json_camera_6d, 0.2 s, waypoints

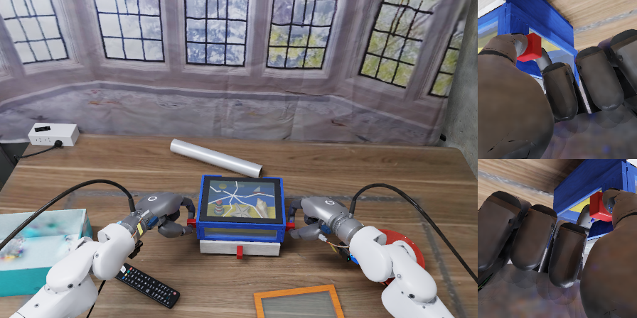R 128 168 1000, -43 51 74, -11 78 -61, 12, tips -43 -150 233, -41 -170 232, -17 -140 136, 2 -141 135, 18 -144 125. L -117 158 998, 38 53 76, -10 -79 60, 12, tips -55 154 224, -55 174 224, -28 144 137, -6 148 132, 11 152 128. Camera 918, 3 -72 -69
{"right": {"position": [0.128, 0.168, 1.000], "rotation": [0.894, 0.347, 0.284, -0.111, 0.785, -0.610], "gripper": 0.012, "thumb": [-0.043, -0.150, 0.233], "index": [-0.041, -0.170, 0.232], "middle": [-0.017, -0.140, 0.136], "ring": [0.002, -0.141, 0.135], "little": [0.018, -0.144, 0.125]}, "left": {"position": [-0.117, 0.158, 0.998], "rotation": [-0.920, 0.304, 0.247, -0.101, -0.794, 0.600], "gripper": 0.012, "thumb": [-0.055, 0.154, 0.224], "index": [-0.055, 0.174, 0.224], "middle": [-0.028, 0.144, 0.137], "ring": [-0.006, 0.148, 0.132], "little": [0.011, 0.152, 0.128]}}

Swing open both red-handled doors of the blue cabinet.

{"right": {"position": [0.128, 0.168, 1.000], "rotation": [0.894, 0.346, 0.284, -0.111, 0.786, -0.608], "gripper": 0.000, "thumb": [-0.043, -0.150, 0.233], "index": [-0.041, -0.170, 0.232], "middle": [-0.017, -0.140, 0.136], "ring": [0.002, -0.141, 0.135], "little": [0.018, -0.144, 0.125]}, "left": {"position": [-0.119, 0.156, 0.998], "rotation": [-0.921, 0.300, 0.248, -0.097, -0.794, 0.600], "gripper": 0.000, "thumb": [-0.055, 0.154, 0.224], "index": [-0.055, 0.175, 0.224], "middle": [-0.028, 0.144, 0.137], "ring": [-0.006, 0.148, 0.132], "little": [0.011, 0.152, 0.128]}}
